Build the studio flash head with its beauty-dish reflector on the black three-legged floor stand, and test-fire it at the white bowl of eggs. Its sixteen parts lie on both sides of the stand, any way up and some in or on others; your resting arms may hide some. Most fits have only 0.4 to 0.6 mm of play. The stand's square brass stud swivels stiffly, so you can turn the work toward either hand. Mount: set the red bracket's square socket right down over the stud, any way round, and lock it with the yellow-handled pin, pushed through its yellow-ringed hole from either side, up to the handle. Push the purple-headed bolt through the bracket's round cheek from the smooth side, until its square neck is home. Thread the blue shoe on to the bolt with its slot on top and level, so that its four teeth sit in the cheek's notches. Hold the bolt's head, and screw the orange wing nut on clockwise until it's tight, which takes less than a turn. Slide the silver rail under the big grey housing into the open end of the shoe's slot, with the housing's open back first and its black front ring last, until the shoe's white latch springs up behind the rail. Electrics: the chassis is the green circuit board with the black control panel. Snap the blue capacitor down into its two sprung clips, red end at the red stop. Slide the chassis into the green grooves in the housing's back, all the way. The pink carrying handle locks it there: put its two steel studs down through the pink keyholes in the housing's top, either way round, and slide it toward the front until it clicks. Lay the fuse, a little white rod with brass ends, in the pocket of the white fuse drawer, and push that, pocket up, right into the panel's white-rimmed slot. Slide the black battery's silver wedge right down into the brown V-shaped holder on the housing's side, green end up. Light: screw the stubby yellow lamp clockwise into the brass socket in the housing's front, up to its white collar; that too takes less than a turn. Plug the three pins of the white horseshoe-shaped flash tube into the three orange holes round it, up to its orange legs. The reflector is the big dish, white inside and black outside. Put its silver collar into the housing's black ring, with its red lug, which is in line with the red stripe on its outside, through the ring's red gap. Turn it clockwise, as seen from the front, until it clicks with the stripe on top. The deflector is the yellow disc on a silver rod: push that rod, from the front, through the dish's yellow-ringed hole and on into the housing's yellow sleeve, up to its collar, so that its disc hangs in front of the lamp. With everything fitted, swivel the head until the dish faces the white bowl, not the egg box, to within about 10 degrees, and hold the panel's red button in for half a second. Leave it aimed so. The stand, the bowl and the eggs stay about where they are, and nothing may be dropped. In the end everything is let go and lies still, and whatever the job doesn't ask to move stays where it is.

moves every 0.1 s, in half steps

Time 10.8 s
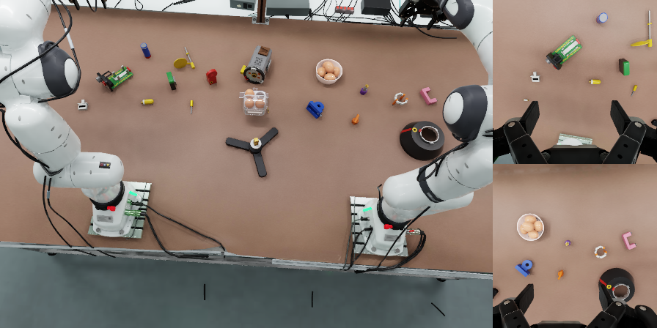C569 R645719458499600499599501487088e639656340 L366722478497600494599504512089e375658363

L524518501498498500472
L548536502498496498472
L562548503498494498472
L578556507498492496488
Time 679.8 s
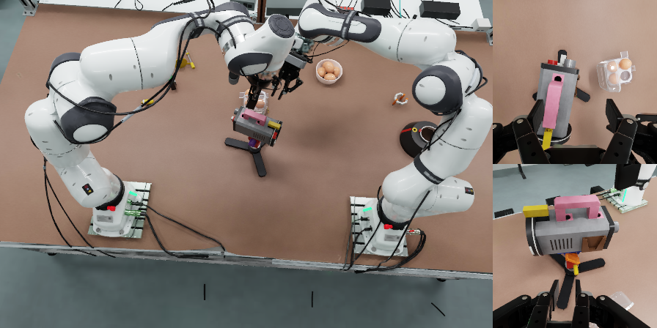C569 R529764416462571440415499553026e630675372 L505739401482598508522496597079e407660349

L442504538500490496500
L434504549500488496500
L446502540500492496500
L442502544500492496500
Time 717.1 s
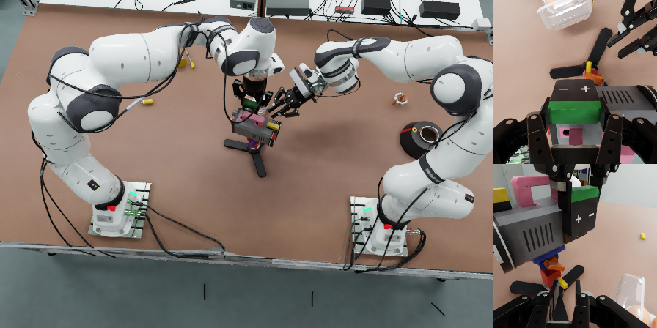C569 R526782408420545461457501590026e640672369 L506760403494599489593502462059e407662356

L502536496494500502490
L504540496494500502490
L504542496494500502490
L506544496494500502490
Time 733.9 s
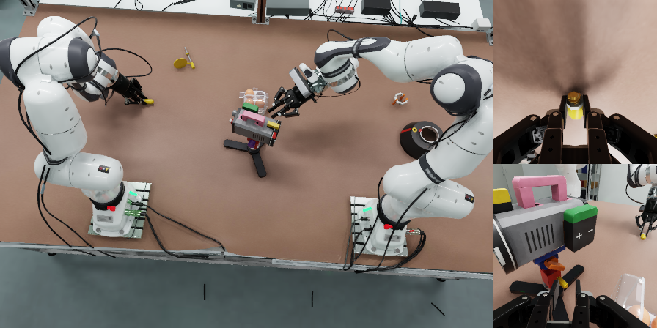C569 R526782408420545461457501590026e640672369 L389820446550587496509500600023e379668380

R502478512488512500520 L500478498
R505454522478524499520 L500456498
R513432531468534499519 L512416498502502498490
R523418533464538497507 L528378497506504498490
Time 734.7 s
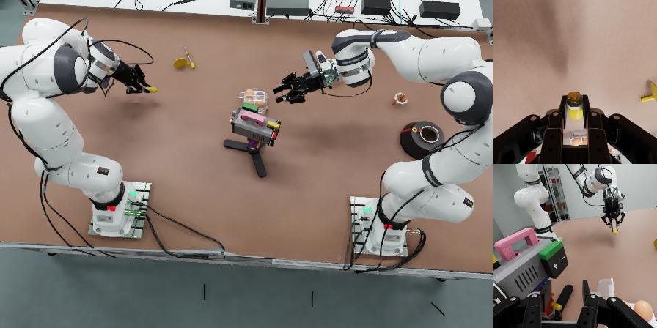C569 R529764419408533477485524596046e641665358 L398800449552586501511492599022e379659365

R527426515466526497500 L591394468504506500490
R529412525460530502500 L607392474504506500490
R533404531456532502500 L619386477506506502490
R535402531456532504500 L623386479508506502490
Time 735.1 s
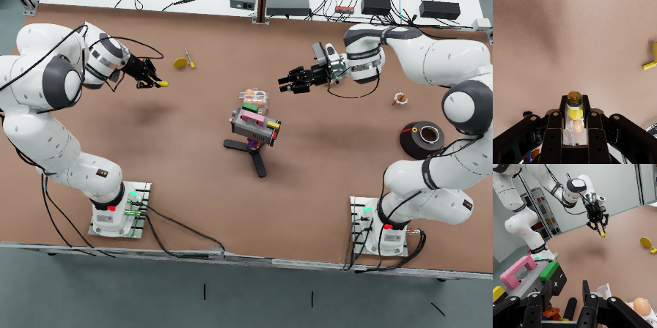C569 R532752424405526486498541591046e639660350 L415787448554584502514489598022e379656355

R531402529454532504500 L621388479508506504490
R527404527454532506500 L619392479508504504490
R523408525454530508500 L617394481508504504490
R517418521460526508500 L604406486508502506490
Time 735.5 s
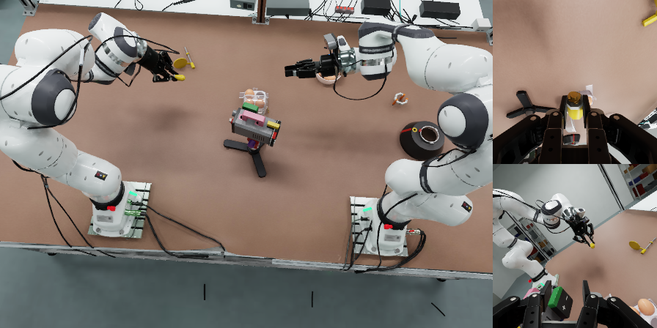C569 R536740429402519498510560580046e634656340 L434774446554584503517485597022e380654346

R515428517464522507500 L592414490506502506490
R511434516466518507500 L580422495506502506490
R508448510474512507500 L554440498504502504490
R506450510476512507500 L552442500504500504490
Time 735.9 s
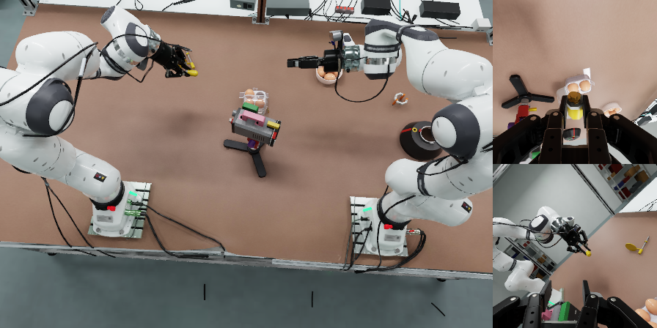C569 R537733432401515505515571569046e629655334 L447765445555584504518483597022e380653343

R502448512474512511500 L556440500504500504490
R501444514471514513500 L570432497506500506490
R500450508476510509500 L558440498506500506490
R496452508476510509500 L560438496506500506490
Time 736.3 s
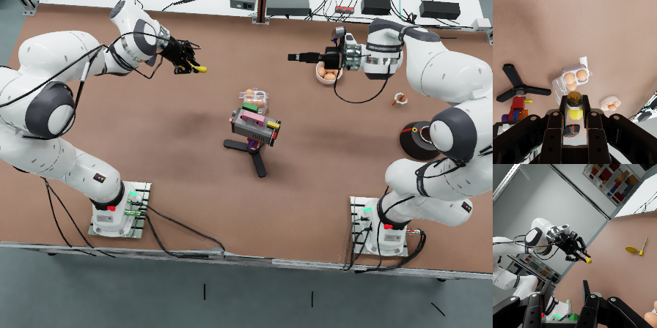C569 R537729435401511511515579560046e628655332 L457760445555583505519481596022e381653342

R490452508474510511500 L562436497506500504490
R486448509471512513500 L568430497506500504490
R486456503476508511500 L554440498504500504490
R482462501478508509500 L558440498504500506490
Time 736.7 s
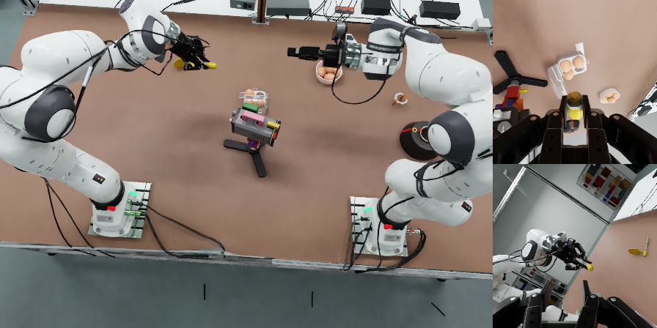C569 R536725438402506516514585550046e626655330 L466753445555583506520479596022e382653341

R480464503478508509500 L562440499506500506490
R476464505476508511500 L572434501506500506490
R478470503480506509500 L560446502504500504490
R476472503482506509500 L562446505504500504490
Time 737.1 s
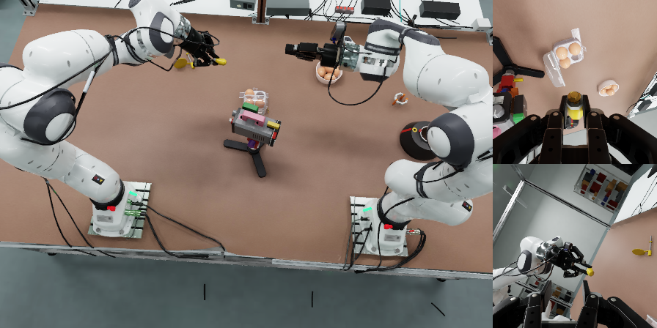C569 R534723439402503520511590542046e626655329 L476746443555583507521477595022e383653341

R474474503480506509500 L566448507504500504490
R470476503478506509500 L577444511506500506490
R474478501482504507500 L564456509504500506490
R470478501484502507500 L569454511504500504490
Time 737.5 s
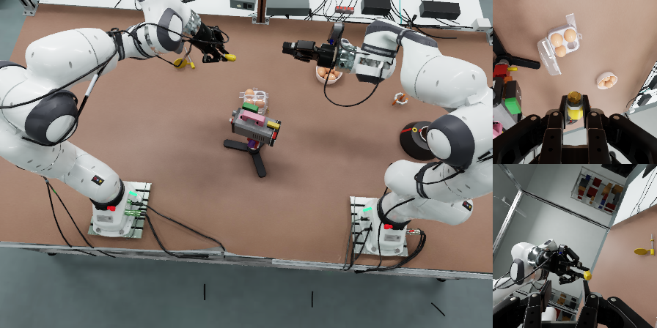C569 R532722440403501524510593536046e625655329 L485739443556583508522475594022e385653342

R468478503486502507500 L571452513504500504490
R468478505486502509500 L569452515504500504490
R462478506488500506500 L577446513506500504490
R458476508490498506500 L581444511506500504490
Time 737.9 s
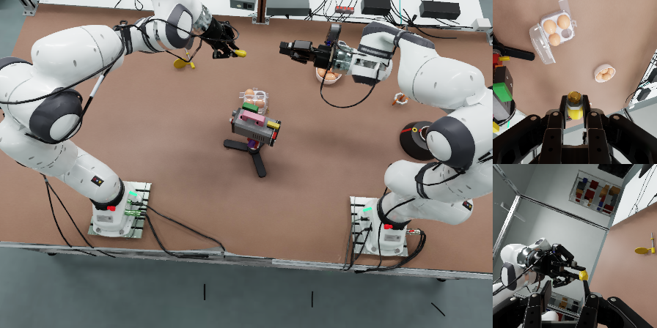C569 R529723440404501526510594532046e625655329 L494733443556582509523473593022e387654344

R464476509492498506500 L579444511504500506490
R471472513494498506500 L575444511504500504490
R477472515494496508500 L553458512
R481472515494496508500 L545464512
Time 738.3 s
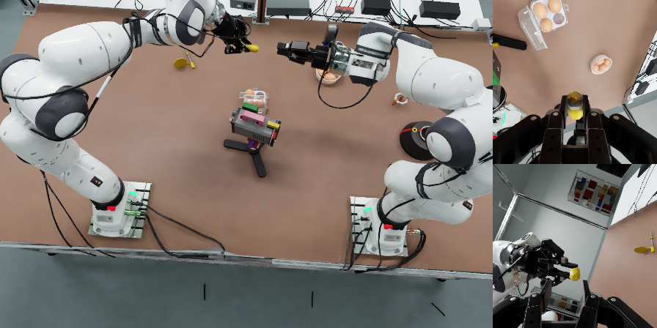C569 R527723439404502527510594532046e625655329 L504727443557582511524471593022e390655346

R481472513494496508500 L536468511502498506490
R481472513494496508500 L530470509502498506490
R482476511494496506500 L530470505502498506490
R488484508496498504500 L528472505
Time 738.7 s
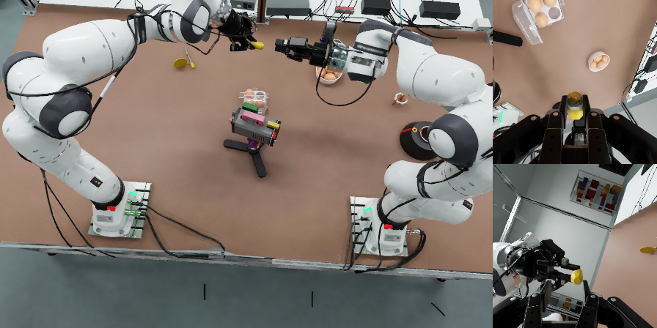C569 R525720441403499526507595530046e626655331 L509724444556582512524470592022e392655348

R496494504 L524474505
L520476505
R504504496 L518478505
R504504494 L516478505
